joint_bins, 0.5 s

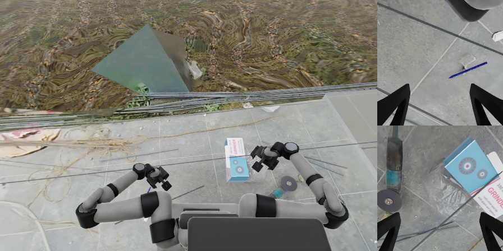R joints -42 91 -40 -116 -13 -33 -73, 371 -325 352, -1 1 -100, 66 75 0, 89. L joints -8 97 -24 -140 -20 -12 -65, 292 244 230, -10 -9 -99, -70 72 0, 66. Camera -108 50 1405, 57 3 -82, 2 -100 -2

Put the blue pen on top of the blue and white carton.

133 128 134 147 126 108 132 253 129 135 121 133 142 143 143 169
